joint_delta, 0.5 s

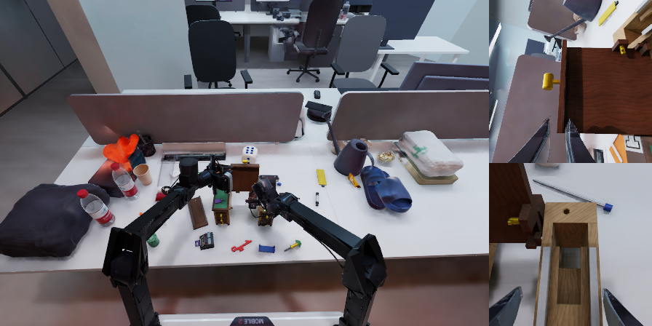R joints 36 106 86 -34 24 30, 431 -74 143, 66 0 -75, -2 -100 -1, 72. L joints -13 107 82 10 38 85, 510 72 241, 59 -78 -22, -35 0 -94, 16. Camera -57 29 865, 69 -2 -72, -2 -100 1

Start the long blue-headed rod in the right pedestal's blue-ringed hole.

R475465578377485467487 L528416390522526342501
